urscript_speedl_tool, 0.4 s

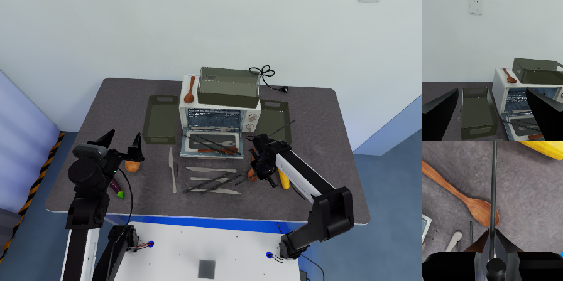R 211 857 362, -4 99 10, 45 10 -89, 5. L -253 580 369, 21 8 97, 97 -12 -20, 88. Camera 939, 2 85 52, 100 -2 0

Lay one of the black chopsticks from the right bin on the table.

speedl(in_tool([-0.121, 0.066, 0.044, 0.01, 0.01, 0.12]), a=5) # right
rq_move(255) # right
speedl(in_tool([0.000, 0.000, 0.000, 0.00, 0.00, 0.00]), a=5) # left
rq_move(0) # left
